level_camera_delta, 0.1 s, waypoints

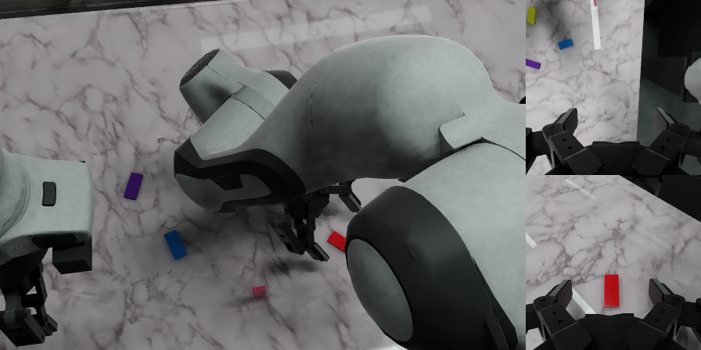R 112 907 334, 58 70 -40, -57 0 -82, 85. L -220 650 183, 2 100 -6, 13 -6 -99, 85. Camera 945, 0 91 43, 100 0 0

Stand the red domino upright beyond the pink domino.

R500511501501500500501 L500500500500501500500
